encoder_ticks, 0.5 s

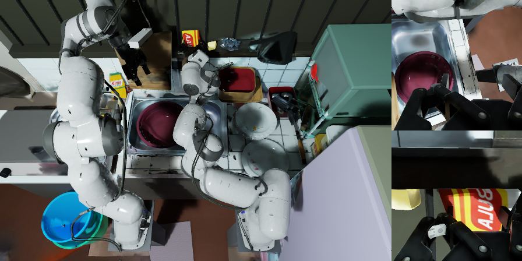R joints -102 -68 101 -100 3 199 62, 794 17 506, 100 2 -9, -2 100 1, 72. L joints -21 5 24 -86 -24 68 -82, 477 209 578, -37 -37 -85, -93 24 29, 89. Camera -194 -25 1369, 48 2 -88, 1 -100 -1
888,1273,3196,913,2086,4316,2759,72,1809,2106,2317,1070,1772,2822,1112,89

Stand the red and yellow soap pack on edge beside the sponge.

891,1275,3197,912,2084,4305,2758,89,1809,2106,2317,1070,1772,2822,1112,89
